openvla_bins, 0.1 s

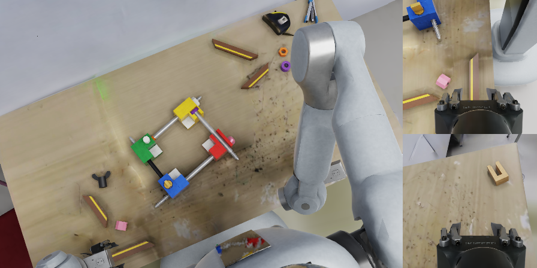R 351 47 1202, 38 -29 88, 44 89 11, 61. L -225 334 1120, 24 12 96, 37 91 -20, 49. Camera 1239, 0 -22 -98

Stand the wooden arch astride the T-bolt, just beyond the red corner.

136 129 129 129 137 121 154 128 128 128 128 128 128 125
